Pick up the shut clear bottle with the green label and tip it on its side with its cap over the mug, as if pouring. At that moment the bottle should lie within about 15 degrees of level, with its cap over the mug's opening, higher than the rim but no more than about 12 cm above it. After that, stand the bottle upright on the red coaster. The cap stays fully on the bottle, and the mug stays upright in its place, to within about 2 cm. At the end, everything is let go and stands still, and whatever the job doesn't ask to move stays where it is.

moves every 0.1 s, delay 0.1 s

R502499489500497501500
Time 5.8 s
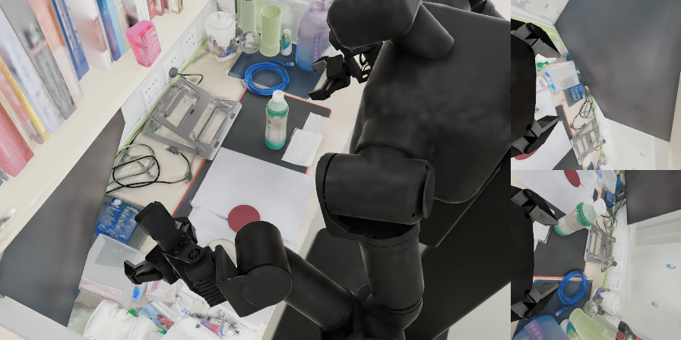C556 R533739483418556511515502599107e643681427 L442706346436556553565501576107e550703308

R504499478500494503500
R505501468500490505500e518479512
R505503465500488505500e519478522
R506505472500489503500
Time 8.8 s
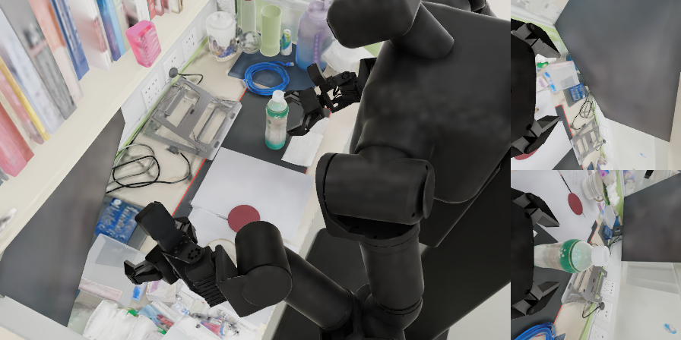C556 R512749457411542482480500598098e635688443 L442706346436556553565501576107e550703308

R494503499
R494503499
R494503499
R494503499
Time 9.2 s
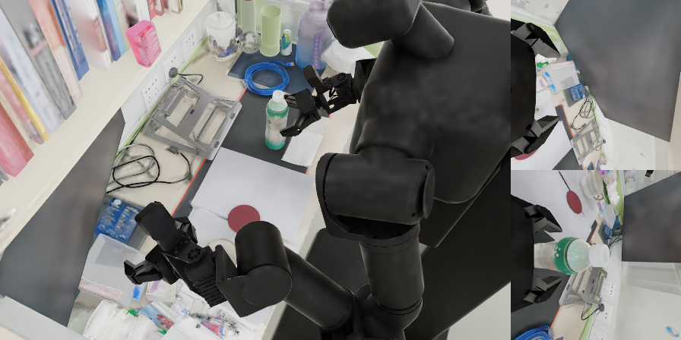C556 R510750457411542481480500598089e633690444 L442706346436556553565501576107e550703308

R496502500
R499502500500501500460e500499504
R500501500500501500460e501499504
R501501499500500500460
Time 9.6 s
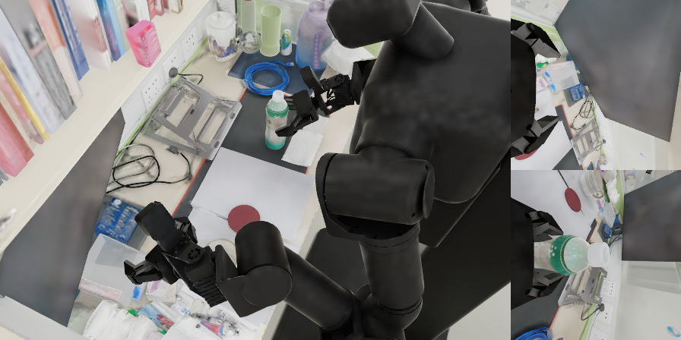C556 R508751457411542482481500598069e632691444 L442706346436556553565501576107e550703308

R500500500500500500460
R500500500500500500460
R500500500500500500460
R500500500500500500460
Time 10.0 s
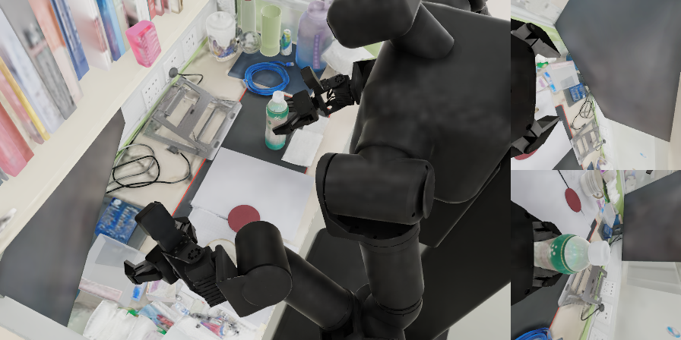C556 R508751457411542482481500598058e632691445 L442706346436556553565501576107e550703308

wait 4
R498493497502499501490
R496485494504498501490
R491481486510494503490
R487481479515491506490
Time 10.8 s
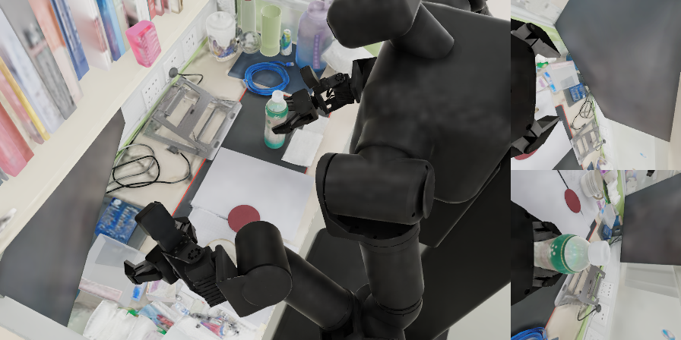C556 R507748455411542482478495597058e632690445 L442706346436556553565501576107e550703308

R483484473516490507490
R480486471516490506490
R479487469515491506490
R478488469514492506490
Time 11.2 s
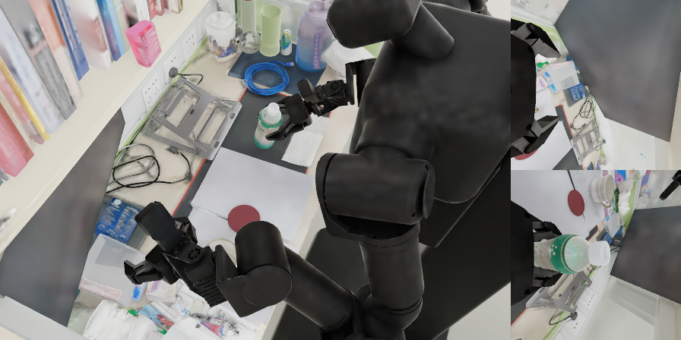C556 R501742445411540480467471590058e631691448 L442706346436556553565501576107e550703308

R484492476509494504490
R483493476509494504490
R481494473512494505490
R481493472510494505490
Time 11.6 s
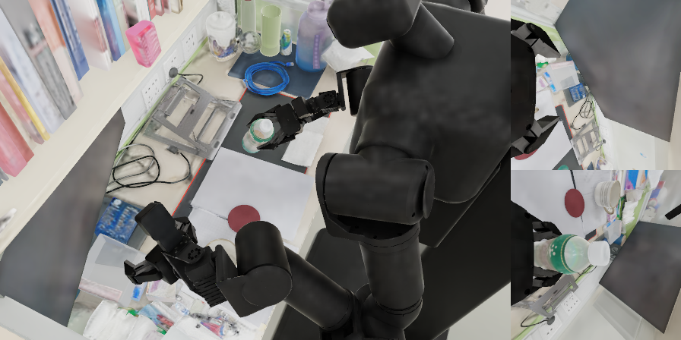C556 R494740435411539478461454580058e626694448 L442706346436556553565501576107e550703308

R481494472509494504490
R479494471510494504490
R478493470510494505490
R478494469510494505490
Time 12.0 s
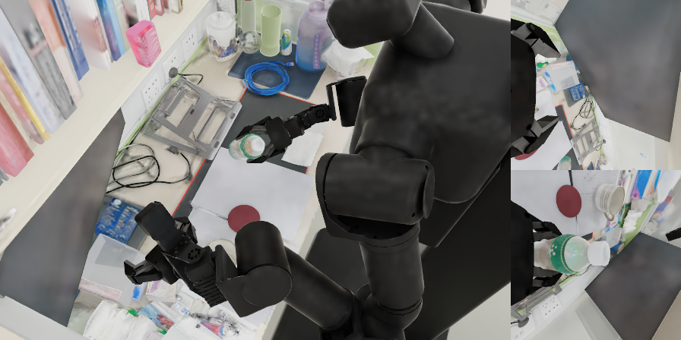C556 R487739424411538476457441568058e619698448 L442706346436556553565501576107e550703308

R478496469510494505490
R478495468510493504490
R478496469510493504490
R477495468510494505490
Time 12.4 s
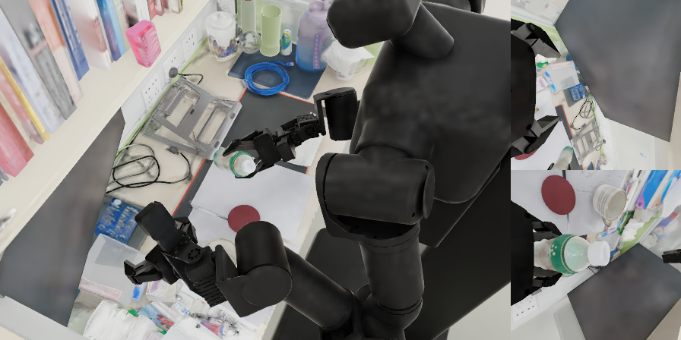C556 R479738412411537474454429554058e611702446 L442706346436556553565501576107e550703308

R479496469510494505490
R479496469511493505490e470507500
R478497469512493505490e467506501
R479496471510494505490
